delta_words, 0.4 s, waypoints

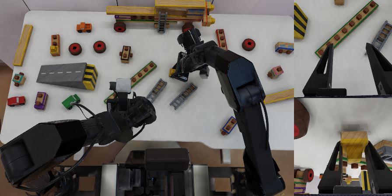R 109 931 422, -40 91 9, -19 2 -98, 31. L -64 787 276, -1 64 76, 100 2 0, 47. Camera 954, 0 95 32, 100 0 0

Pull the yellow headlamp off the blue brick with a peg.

R down 7 near 2 tipaway 0 close 31 L left 7 up 3 tipaway 1 ccw 1 open 1
